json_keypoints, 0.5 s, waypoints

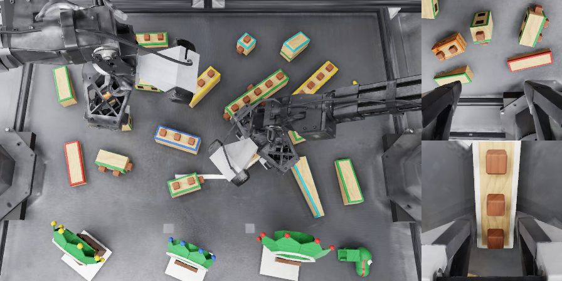R 59 -105 13, -1 1 -100, 76 65 0, 31. L 89 152 237, 7 18 -98, -100 7 -6, 56. Camera -156 -1 806, 29 0 -96, 0 -100 0
{"right": {"points": [60.6, -105.7, 133.3, 39.5, -121.1, 13.4, 78.3, -87.9, 13.2]}, "left": {"points": [80.2, 130.6, 354.5, 51.4, 155.0, 234.4, 126.9, 149.4, 239.2]}}

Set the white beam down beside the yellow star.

{"right": {"points": [58.6, -122.3, 204.8, 49.3, -127.7, 84.8, 64.5, -114.7, 84.7]}, "left": {"points": [79.9, 130.5, 354.7, 50.7, 155.1, 234.6, 127.0, 149.4, 239.4]}}
